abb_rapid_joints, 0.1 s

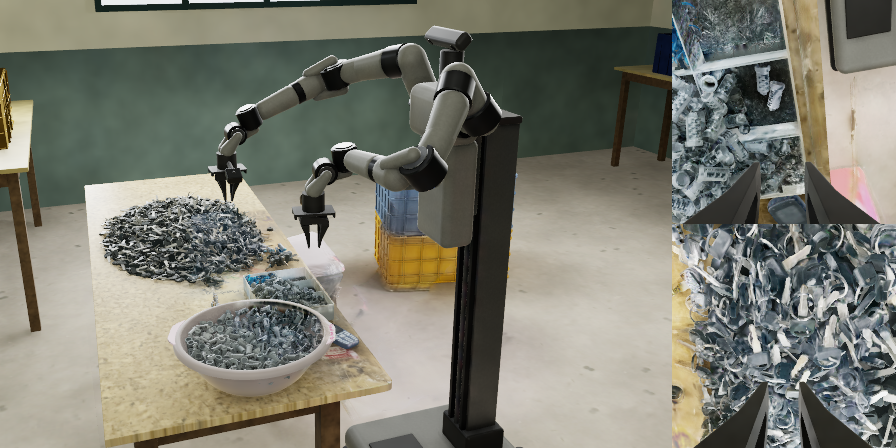R joints -63 54 -66 -70 -4 5 -68, 493 -372 175, 0 0 -100, 100 0 0, 16. L joints -49 32 -74 -122 -34 69 -81, 361 15 156, 0 0 -100, -98 18 0, 22. Camera 919 1699 856, -32 -88 -34, -94 34 0
T_ROB_R: MoveAbsJ [-63.0,53.9,-66.3,-70.1,-3.7,5.4,-68.2], vmax, fine, tool0;
T_ROB_R: g_MoveTo 15.8;
T_ROB_L: MoveAbsJ [-49.0,31.9,-73.7,-122.4,-34.0,69.4,-81.2], vmax, fine, tool0;
T_ROB_L: g_MoveTo 22.5;

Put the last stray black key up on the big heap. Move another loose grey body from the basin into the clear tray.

Stop;
